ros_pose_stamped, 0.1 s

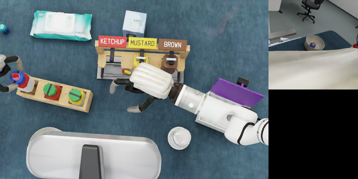R 337 59 243, -59 72 -37, 63 70 34, 58, tips -21 88 129, -33 141 146, -32 81 87, -42 81 67, -56 83 55. L 393 365 200, -10 -59 -80, 98 -21 3, 34, tips -3 93 122, 13 128 146, 18 80 84, 35 78 77, 50 82 63. Camera 205 21 1124, 18 1 -98, 5 -100 0
right_pose: {position: {x: 0.3367, y: 0.0591, z: 0.2430}, orientation: {x: -0.209, y: -0.801, z: -0.330, w: 0.455}}
right_gripper: {position: 0.0580}
right_thumb: {thumb_x: -0.0206, thumb_y: 0.0878, thumb_z: 0.1287}
right_index: {index_x: -0.0331, index_y: 0.1409, index_z: 0.1460}
right_middle: {middle_x: -0.0321, middle_y: 0.0806, middle_z: 0.0869}
right_ring: {ring_x: -0.0422, ring_y: 0.0811, ring_z: 0.0669}
right_little: {little_x: -0.0563, little_y: 0.0834, little_z: 0.0545}
left_pose: {position: {x: 0.3929, y: 0.3654, z: 0.2005}, orientation: {x: 0.740, y: 0.593, z: -0.237, w: 0.210}}
left_gripper: {position: 0.0344}
left_thumb: {thumb_x: -0.0033, thumb_y: 0.0928, thumb_z: 0.1218}
left_index: {index_x: 0.0130, index_y: 0.1277, index_z: 0.1458}
left_middle: {middle_x: 0.0182, middle_y: 0.0800, middle_z: 0.0842}
left_ring: {ring_x: 0.0351, ring_y: 0.0785, ring_z: 0.0769}
left_little: {little_x: 0.0501, little_y: 0.0824, little_z: 0.0634}

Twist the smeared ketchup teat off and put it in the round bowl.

right_gripper: {position: 0.0643}
right_thumb: {thumb_x: -0.0203, thumb_y: 0.0886, thumb_z: 0.1278}
right_index: {index_x: -0.0331, index_y: 0.1406, index_z: 0.1460}
left_pose: {position: {x: 0.3924, y: 0.3700, z: 0.1891}, orientation: {x: 0.735, y: 0.601, z: -0.243, w: 0.200}}
left_gripper: {position: 0.0000}
left_thumb: {thumb_x: -0.0032, thumb_y: 0.0927, thumb_z: 0.1220}
